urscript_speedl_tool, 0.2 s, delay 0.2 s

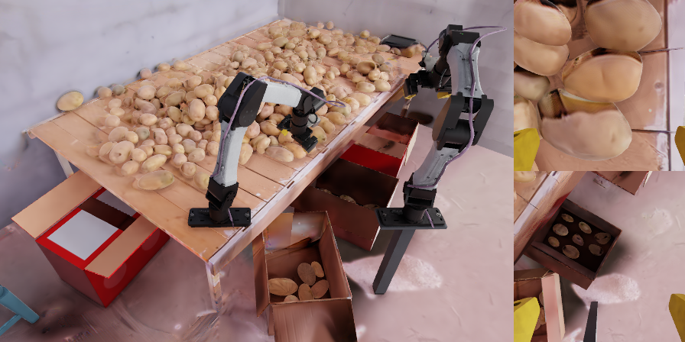R 549 575 1021, 2 90 44, 100 -2 0, 94. L 145 781 1046, 1 93 37, 72 25 -65, 94. Camera 1325, 0 66 75, 100 0 0

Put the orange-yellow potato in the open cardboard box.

speedl(in_tool([0.000, 0.000, 0.000, 0.00, 0.00, 0.00]), a=5) # right
rq_move(0) # right
speedl(in_tool([-0.012, -0.005, 0.000, -0.06, 0.01, 0.10]), a=5) # left
rq_move(1) # left
